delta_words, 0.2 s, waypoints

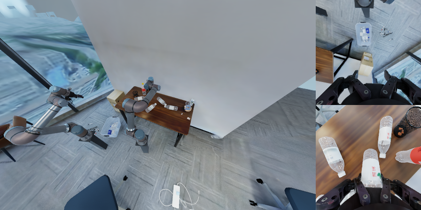R -113 1004 1076, -4 100 1, -37 -3 93, 60. L -1076 863 875, 4 88 48, -100 1 6, 87. Camera 1125, 0 76 65, 100 0 0

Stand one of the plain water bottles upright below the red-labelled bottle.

R right 15 up 3 away 15 tipaway 5 ccw 1 tipright 12 close 40 L open 1
